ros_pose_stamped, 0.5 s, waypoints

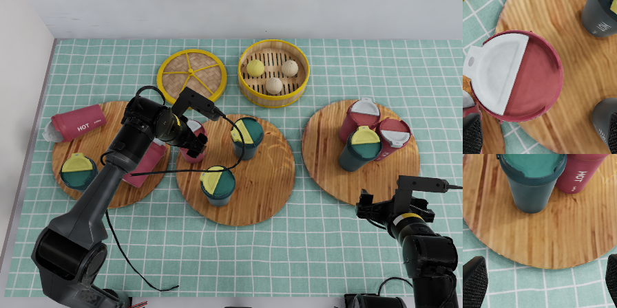R 229 -316 222, 66 -10 -74, -9 -99 5, 78. L 368 123 216, 28 -17 -95, -54 -84 -1, 77. Camera 6 1 969, 39 2 -92, 2 -100 -1
right_pose: {position: {x: 0.2291, y: -0.3160, z: 0.2221}, orientation: {x: 0.932, y: -0.035, z: 0.358, w: 0.038}}
right_gripper: {position: 0.0775}
left_pose: {position: {x: 0.3684, y: 0.1233, z: 0.2156}, orientation: {x: 0.946, y: -0.279, z: 0.159, w: 0.041}}
left_gripper: {position: 0.0771}

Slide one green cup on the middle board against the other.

right_pose: {position: {x: 0.2291, y: -0.3162, z: 0.2220}, orientation: {x: 0.932, y: -0.034, z: 0.358, w: 0.038}}
right_gripper: {position: 0.0996}
left_pose: {position: {x: 0.3073, y: 0.0910, z: 0.2036}, orientation: {x: 0.875, y: -0.450, z: 0.159, w: 0.076}}
left_gripper: {position: 0.0996}
